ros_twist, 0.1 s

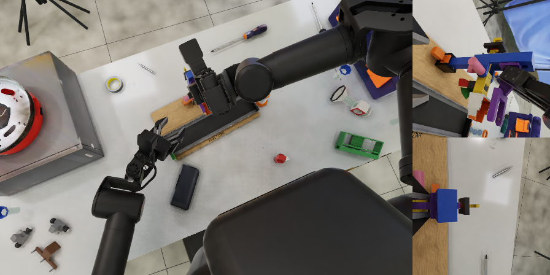R 442 -31 200, 48 6 -87, 13 -99 1, 15. L 371 82 128, 56 -72 -41, -78 -62 1, 59. Camera 158 49 893, 18 -7 -98, -36 -93 0

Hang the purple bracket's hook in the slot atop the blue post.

right_twist: {linear: {x: -0.003, y: 0.002, z: 0.009}, angular: {x: 0.00, y: 0.00, z: 0.00}}
right_gripper: {position: 0.014}
left_twist: {linear: {x: 0.000, y: 0.000, z: 0.000}, angular: {x: 0.00, y: 0.00, z: 0.00}}
left_gripper: {position: 0.060}
